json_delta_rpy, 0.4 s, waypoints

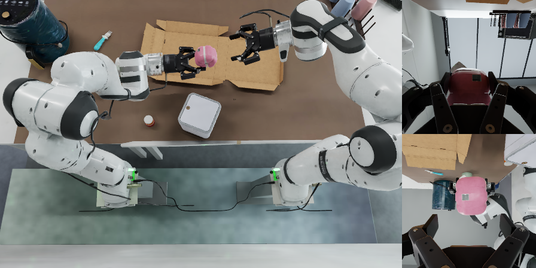R 418 -100 291, -1 92 -38, -100 -2 -3, 87. L 412 0 212, 6 -100 0, 100 6 0, 64. Camera -156 16 1131, 27 0 -96, -1 -100 0

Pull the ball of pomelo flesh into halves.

{"right": {"position": {"x": -4.1, "y": 52.0, "z": -24.2}, "rotation": {"roll": -4.4, "pitch": -0.2, "yaw": 0.6}}, "left": {"position": {"x": 0.1, "y": 0.1, "z": 0.0}, "grip": 0.27}}
